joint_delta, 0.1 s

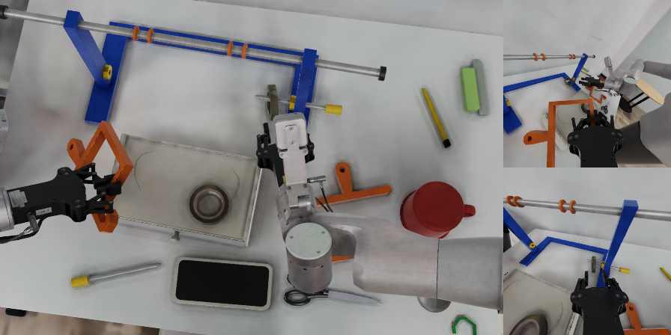R joints 65 26 -105 -110 87 -6 -70, 454 10 112, 84 23 -49, 27 -96 2, 36. L joints -22 111 61 -119 -98 -5 -47, 309 235 222, 42 -84 -34, -68 -54 50, 9. Camera 129 14 1100, 25 3 -97, 13 -99 0

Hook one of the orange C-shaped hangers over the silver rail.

R520508514437512519465501 L487439508478380486547491
